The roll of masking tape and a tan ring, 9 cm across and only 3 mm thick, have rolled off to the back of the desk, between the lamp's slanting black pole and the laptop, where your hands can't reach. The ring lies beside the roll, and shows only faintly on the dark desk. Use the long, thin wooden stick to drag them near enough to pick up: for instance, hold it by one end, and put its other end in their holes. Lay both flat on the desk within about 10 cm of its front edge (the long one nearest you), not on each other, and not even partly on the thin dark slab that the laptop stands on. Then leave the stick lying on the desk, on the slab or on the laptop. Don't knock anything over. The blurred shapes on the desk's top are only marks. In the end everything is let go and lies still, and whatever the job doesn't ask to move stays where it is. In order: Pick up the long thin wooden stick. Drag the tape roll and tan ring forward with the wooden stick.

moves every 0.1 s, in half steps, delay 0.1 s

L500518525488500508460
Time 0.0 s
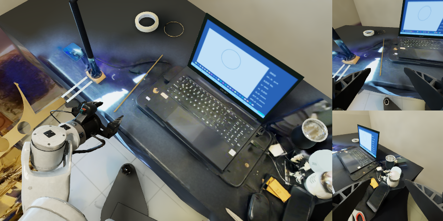C566 R620658250500558581600497502083e569661156 L460692336546559567582500443083e432679220

L500534549477500514460
L503520537486500509460
L502530529486500509477
L502544531481500513489
L508542535480500509500e575528575
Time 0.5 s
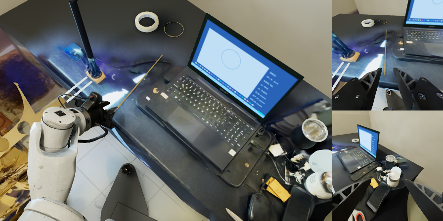C566 R620658250500558581600497502083e569661156 L459698343539570559583502444029e430681232

L509530526487500505500e541512551
L507524514492500503500
L505526507493500505500
L502524506495500504500
L504520505496500501500
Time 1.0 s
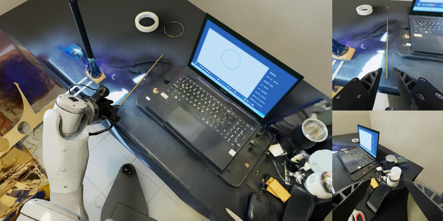C566 R620658250500558581600497502083e569661156 L460707349534579551583501444027e440685243

L501516504
L501512504496500501500
L501512504
L501510504
L503510501496500501500
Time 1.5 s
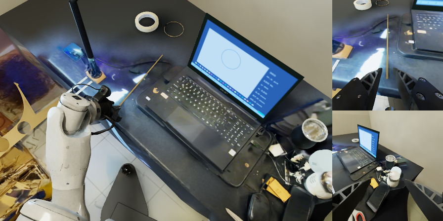C566 R620658250500558581600497502083e569661156 L460711350533581549583500444027e440685244

L503510503
L503506503
hold
hold
hold
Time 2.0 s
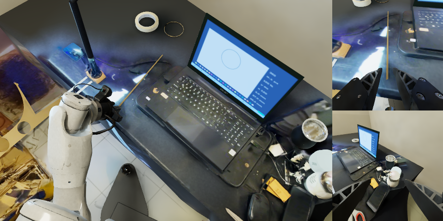C566 R620658250500558581600497502083e569661156 L460712350532582547583500444027e441685245

hold
L503504501
L503508503
L503510503501500502500
L503508501
L502508499
L500510500
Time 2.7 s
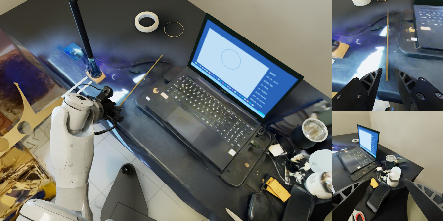C566 R620658250500558581600497502083e569661156 L461714351531582548583501444027e443685245

L500510500e521504499
L499510498e525504500
L500510500
L498510501
L498510501
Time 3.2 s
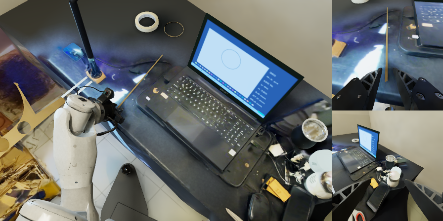C566 R620658250500558581600497502083e569661156 L461717350531582548583501444027e446686244

L498510501
L499512498
L500500500500500500500
L500500500
hold
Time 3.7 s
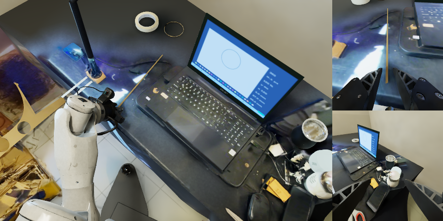C566 R620658250500558581600497502083e569661156 L461717351532581549583501444027e447686244

hold
L499502498500500500474
L499502498500500500474
L500502500500500500487
hold
hold
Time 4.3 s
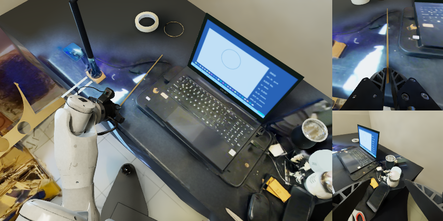C566 R620658250500558581600497502083e569661156 L461717351532581549583501444004e447686243

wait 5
L483500476
L469498454
L459498444
L462498446
L461498444
L461498444
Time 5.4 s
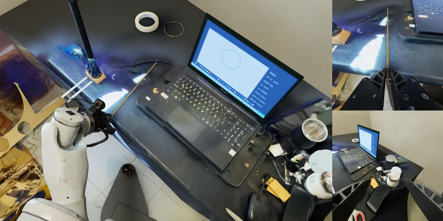C566 R620658250500558581600497502083e569661156 L454717340532581549583501444004e445685234

L462498448
L466498453
L475498466
L489498487500500500514e483492483
L499496498500500500511e483496493
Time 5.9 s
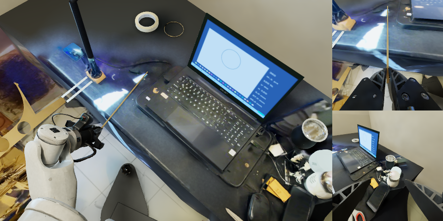C566 R620658250500558581600497502083e569661156 L446717329532581549583501444004e444683223

L500498500501500502508
hold
hold
L503496501
L505506507503502497500
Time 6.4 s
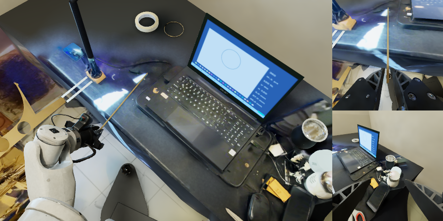C566 R620658250500558581600497502083e569661156 L446717329532581549583501444014e442683222

L508518512508500493500
L507524514508498493500
L508520512506498494500e509500497
L504514511507500495500e501500497
L503510503
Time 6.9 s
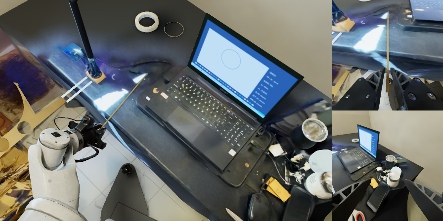C566 R620658250500558581600497502083e569661156 L448721332535577554583501444014e446683222

L503508503501500497500
L502508506
L502508506503498497500
L503506508505498496500
L503508508
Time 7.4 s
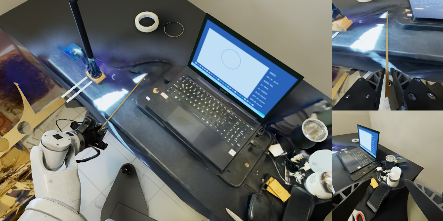C566 R620658250500558581600497502083e569661156 L449723332537575555583501444014e447683221

L502506506503500497500
L501502504501500497486
L499500503500498500486
hold
hold
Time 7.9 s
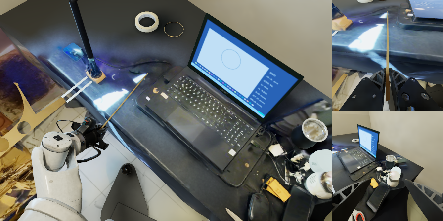C566 R620658250500558581600497502083e569661156 L449724333538574556583500444005e448684222

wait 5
L499474509503502503497
L500446517507504508497
L499418539516508516497
L500408553520510521497
L499416562522512526497
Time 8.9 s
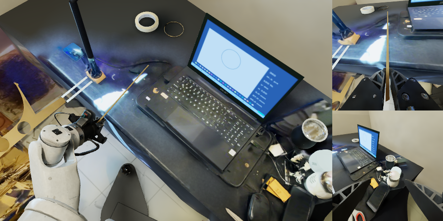C566 R620658250500558581600497502083e569661156 L449713339534572560581511442004e445684225

L499430564521514531497
L500448559520512531497
L501458557518512532497
L503468552516512533497
L502472552516510534497
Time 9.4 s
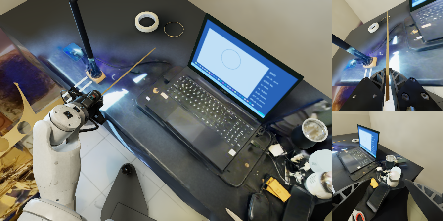C566 R620658250500558581600497502083e569661156 L448698353522569569568539439004e437684235

L505478551514510533497
L505480551514512533497
L507478549514512533497
L506476547514510533497
L508472548516510533497
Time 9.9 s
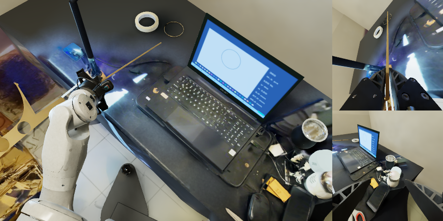C566 R620658250500558581600497502083e569661156 L449691366508563577546566441004e430682245

L510470547516512533497
L512468545515512535497e470480540
L511466543516510534497e470478540
L513468542516510533497
L513470544514510533497
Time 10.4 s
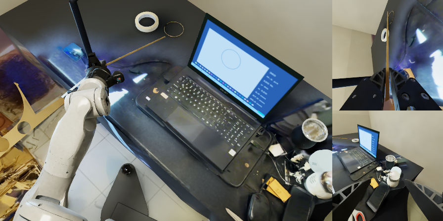C566 R620658250500558581600497502083e569661156 L452682379497550586514586451004e424678256

L513466544514510533497
L515466543514512533497
L515466543515512535497
L516466545515510535497
L518468545512510534497
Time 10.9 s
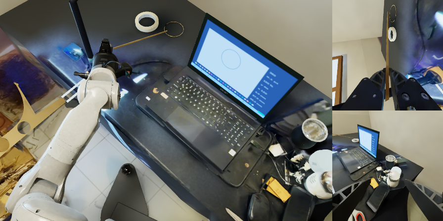C566 R620658250500558581600497502083e569661156 L456672391493536593481591463004e421673266

L518466545512508534497
L517468543511508536497
L521470541509508537497
L521470541509508537497
L523470541508508535497
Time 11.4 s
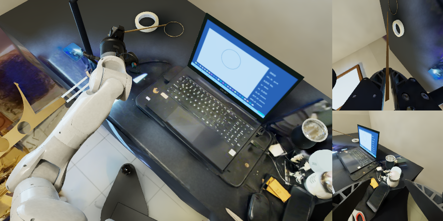C566 R620658250500558581600497502083e569661156 L462663402491523597450583476004e422667277

L524470538508506535497
L525470536507506538497
L526474531505506538497
L523476530505506538497
L522480526503504537497
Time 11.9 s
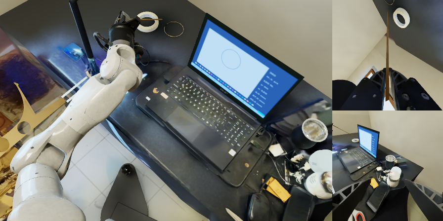C566 R620658250500558581600497502083e569661156 L470655411492513599423563485004e425662286

L519482523501504538497
L517484519499504539497
L515488518499502539497
L507490514497502529497
L503496509498502520497
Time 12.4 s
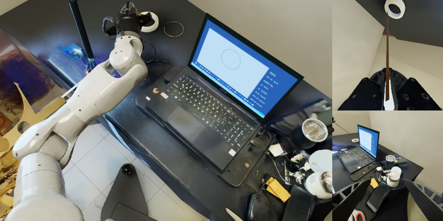C566 R620658250500558581600497502083e569661156 L476650416492509599406534489004e428657293

L502496506500500517497
L505500507498500518497
L500498506498500511497
hold
hold
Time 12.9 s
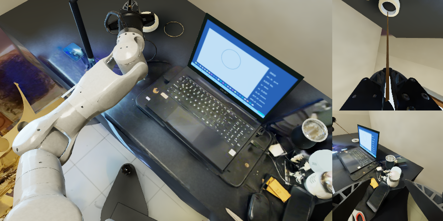C566 R620658250500558581600497502083e569661156 L477649417492509599403521490004e428655295

L496502499
L496502499
hold
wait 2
L499524503
L500548506
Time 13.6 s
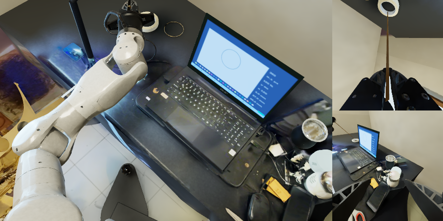C566 R620658250500558581600497502083e569661156 L476649417492509599403521490004e428654295

L501536496494500502497
L498504484490500501497
L496476472487502500497
L496474465484502502497
L497472463482500502497
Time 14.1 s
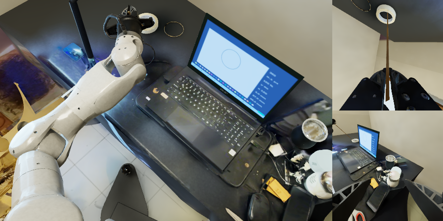C566 R620658250500558581600497502083e569661156 L475653414492518598402518488004e426654294

L499474462480500503497
L498472465482502502497
L496472465484502503497
L494474466482502504497
L496476465482502502497
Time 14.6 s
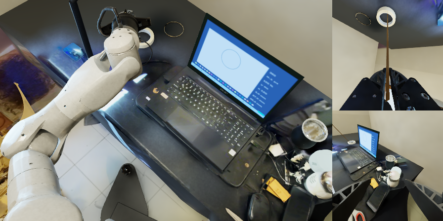C566 R620658250500558581600497502083e569661156 L474649404491536593402512486005e423652294

L492478467484502503497
L492480467482502504497
L491482467483502506497
L491482469485504505497
L491488469484504508497
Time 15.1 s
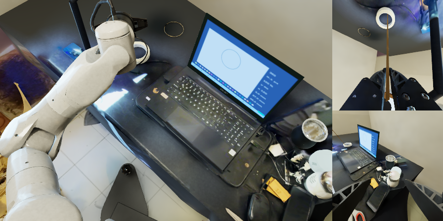C566 R620658250500558581600497502083e569661156 L472646396491550586401506486005e423649295

L487488470484504510497
L489492470486504509497e454426508
L486494471485504512497e438396505
L482494472486506515497
L486496473486506514497
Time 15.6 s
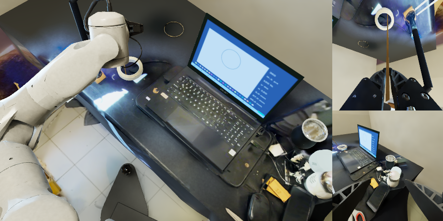C566 R620658250500558581600497502083e569661156 L469645387489564576401494490005e414634297

L487500470484506510497
L483498470484506510497
L485502469482506504497
L487502469482504498497
L489502470480504492497
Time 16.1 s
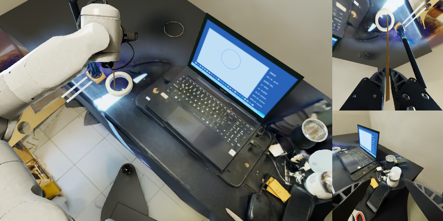C566 R620658250500558581600497502083e569661156 L465647378489575565401487498005e408620295

L492504471480504490497
L494508472481502488497
L497510473482500485497
L503510473483500487497e487478488
L508510474483502487497e490474491
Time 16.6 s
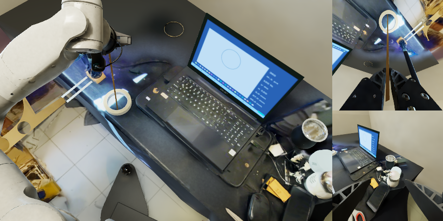C566 R620658250500558581600497502083e569661156 L465649370499586550400497502004e404616291

L508508480488500489497
L508506487492500494497
L504488499
L494468513
L489442523e508466506
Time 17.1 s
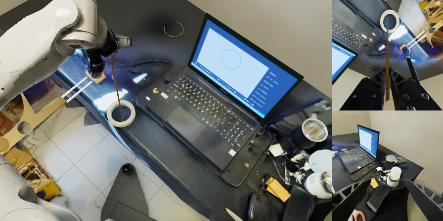C566 R620658250500558581600497502083e569661156 L466650366504591542400503503005e403612290

L488424526e510442503
L491448518
L496482508
hold
hold
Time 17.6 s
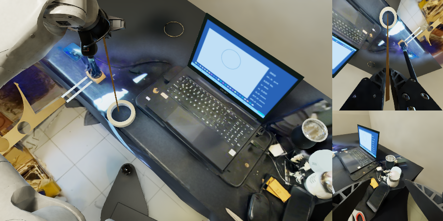C566 R620658250500558581600497502083e569661156 L464639370504590543400503503004e405605291

hold
L517492517513502495497
L532484531526504491497
L537486533532506489497
L537486533533506491497
L537490532533506491497
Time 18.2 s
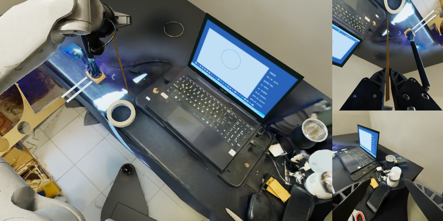C566 R620658250500558581600497502083e569661156 L470636377511580559401509507004e403607290

L537492532532508489497
L532500531530508489497
L531502534533508491497
L530512530533508491497
L529520528531510491497
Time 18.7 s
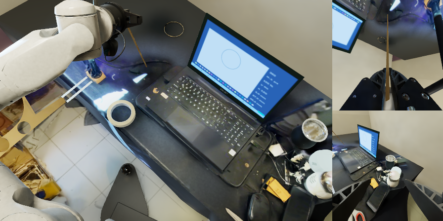C566 R620658250500558581600497502083e569661156 L479634387522556580403515517004e401612288

L527530529530510494497
L526536531532510493497
L526546537528510494497
L526548548524510496497
L518538540518508496497
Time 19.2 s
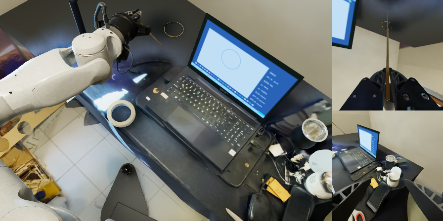C566 R620658250500558581600497502083e569661156 L487640396534529589406514531004e402617289

L513536542514504497497
L517532547513504500497
L516532545511506500497
L507522538509504501497
L504520530507502502497
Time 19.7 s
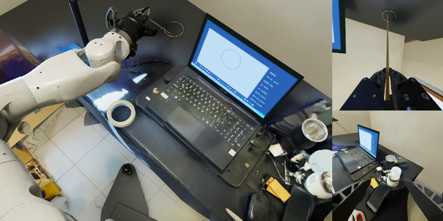C566 R620658250500558581600497502083e569661156 L492648406540517590408511539004e408620295

L507516525506502500497
L505514520
L503510516503500501497
L505506513
L503508509503502501497
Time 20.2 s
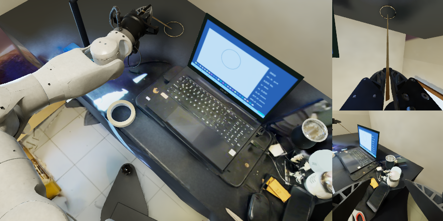C566 R620658250500558581600497502083e569661156 L493651412541514590409509540004e413622298

L501508510e507514502
L501508510e507514502
L503506509502502499497
L503502508
L499502504
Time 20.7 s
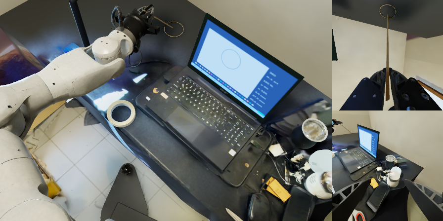C566 R620658250500558581600497502083e569661156 L494653414543512590410508542004e415625300

hold
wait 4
L499520498
L500542494
L488538479
L477516466498502501497
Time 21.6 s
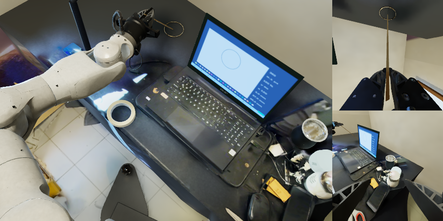C566 R620658250500558581600497502083e569661156 L494656414543511590410508542004e415626300

L465502455501504502497
L466504446499506503497
L465506442497506503497
L467502442497506503497
L465504442496506501497
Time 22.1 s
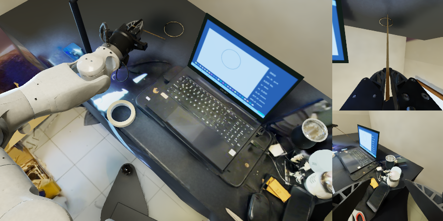C566 R620658250500558581600497502083e569661156 L485658401546513588411507545004e404624290

L467504444498506501497
L464504445499506503497
L464504445497506503497
L460504446496506501497
L460504448496506501497
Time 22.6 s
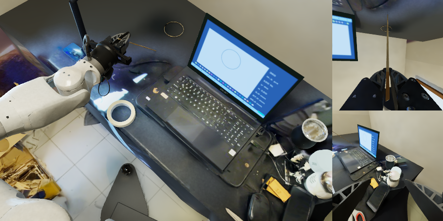C566 R620658250500558581600497502083e569661156 L476658389549515586413506549004e394620279

L457506450497506503497
L459506449497506503497
L457506451496506501497
L459504451494506502497
L455504452495504504497
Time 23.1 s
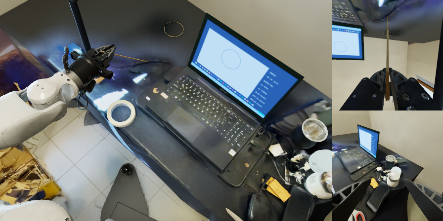C566 R620658250500558581600497502083e569661156 L464658375555517582416506554005e387615263

L457504450497504503497
L457504451496504501497e492466452
L457504451496504501497e494462453
L457504451497504503497
L455502452497502503497
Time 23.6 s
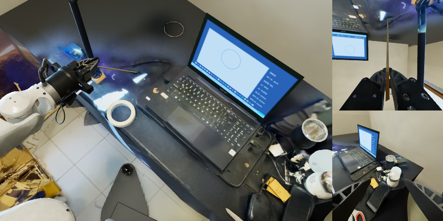C566 R620658250500558581600497502083e569661156 L454658364557520579418506557005e384609251

L455502452498502505497
L457502451
L457504451497500503497
L460504453498500505497
L458504453
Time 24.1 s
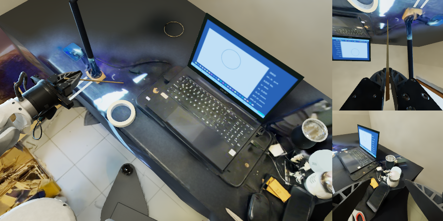C566 R620658250500558581600497502083e569661156 L441658351558524578419503559005e385602236

L458504453498500505497e513462464
L457502451498500507497e516460467
L458502453498498507497
L458502453
L458502453499498504497
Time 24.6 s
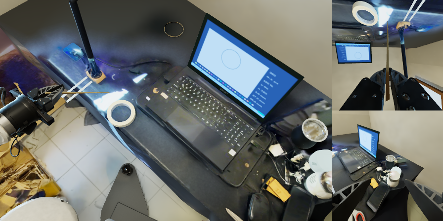C566 R620658250500558581600497502083e569661156 L431658340557527578419499559005e388594227

L455502457500498506497
L455502457500498506497
L459504462499496504497e517474481
L465504466498496505497e514476486
L486488486
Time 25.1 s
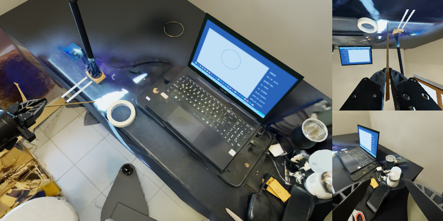C566 R620658250500558581600497502083e569661156 L421657329555529579419496558005e392589219

L503472503
L521446512
L524430513
L516454509
L507488502e506488504
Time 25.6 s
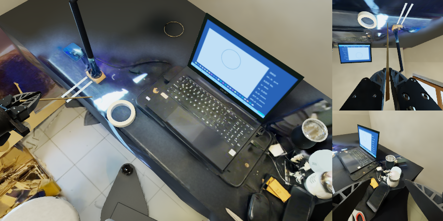C566 R620658250500558581600497502083e569661156 L422647329553530579418495557005e397584214

Le501490508
hold
hold
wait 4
L517498524501500497497
L536500549502500495497
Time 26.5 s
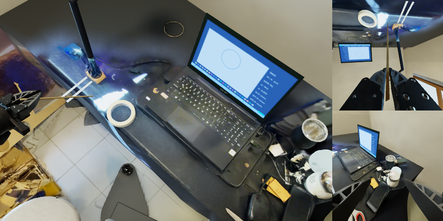C566 R620658250500558581600497502083e569661156 L423646330553530579418495557004e397583216

L534500535
L531500534501502497497
L536502547503500497497
L544502552502500495497
L544504552e481514555
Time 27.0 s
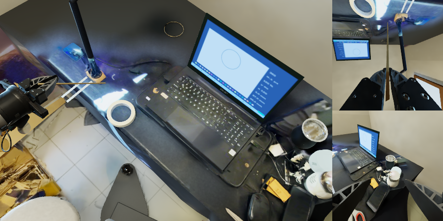C566 R620658250500558581600497502083e569661156 L431646341554527580418497557004e392587223

L547504554501500496497e483514559
L544506552
L544506552501498497497
L545504554501498497497
L546506552501498496497
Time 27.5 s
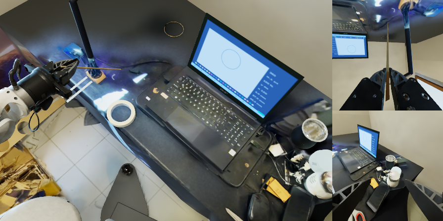C566 R620658250500558581600497502083e569661156 L445647356554524580417499556004e387593239

L544504552
L545504550501498497497
L545502550
L548504551499498498497
L548504551499496498497
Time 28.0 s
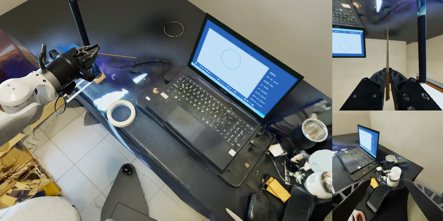C566 R620658250500558581600497502083e569661156 L457648369554522582416501555004e386604253

L548502551
L548502551502496499497
L548502551
L549502548499496498497
L544502552
